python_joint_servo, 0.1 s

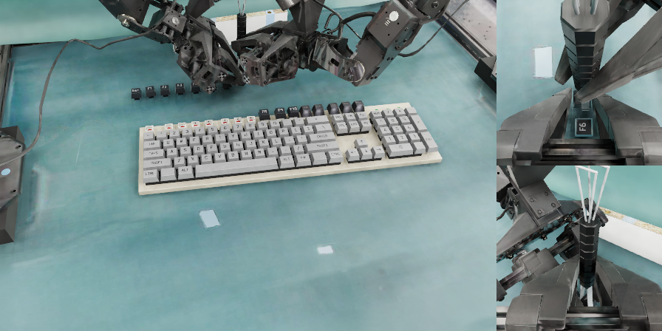R joints -1 34 25 59 -63 -25, 164 35 95, 77 63 -13, 63 -77 -2, 11. L joints 32 24 36 67 -29 -39, 165 34 24, -5 -75 -66, -100 7 0, 15. Camera -447 179 487, 65 -17 -74, -24 -97 1
right.servo_j([-0.024, 0.593, 0.444, 1.022, -1.105, -0.431])
right.gripper.move(0.011)
left.servo_j([0.560, 0.423, 0.623, 1.176, -0.506, -0.673])
left.gripper.move(0.015)

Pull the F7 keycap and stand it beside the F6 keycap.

right.servo_j([-0.021, 0.576, 0.443, 1.034, -1.096, -0.448])
right.gripper.move(0.000)
left.servo_j([0.559, 0.423, 0.623, 1.172, -0.506, -0.670])
left.gripper.move(0.007)
